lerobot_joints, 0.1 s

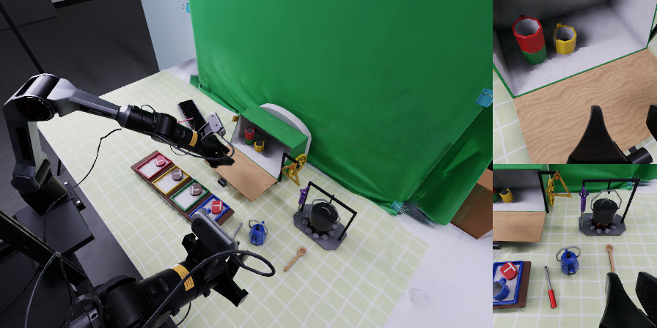R joints 1 42 -28 3 25 -4, 251 -289 218, 83 2 -56, 3 -100 1, 20. L joints -37 117 -81 31 15 -40, 455 -4 112, 65 -32 -69, -40 -92 5, 44. Camera 125 -444 698, 45 48 -75, 74 -68 0
{"right_j1.pos": 1.0, "right_j2.pos": 41.7, "right_j3.pos": -28.3, "right_j4.pos": 3.4, "right_j5.pos": 24.8, "right_j6.pos": -3.9, "right_grip.pos": 20, "left_j1.pos": -36.6, "left_j2.pos": 116.6, "left_j3.pos": -80.9, "left_j4.pos": 30.6, "left_j5.pos": 15.0, "left_j6.pos": -40.4, "left_grip.pos": 44}

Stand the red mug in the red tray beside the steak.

{"right_j1.pos": 0.4, "right_j2.pos": 42.4, "right_j3.pos": -28.4, "right_j4.pos": 4.6, "right_j5.pos": 24.9, "right_j6.pos": -5.3, "right_grip.pos": 20, "left_j1.pos": -35.2, "left_j2.pos": 121.2, "left_j3.pos": -90.5, "left_j4.pos": 35.5, "left_j5.pos": 23.7, "left_j6.pos": -48.2, "left_grip.pos": 45}
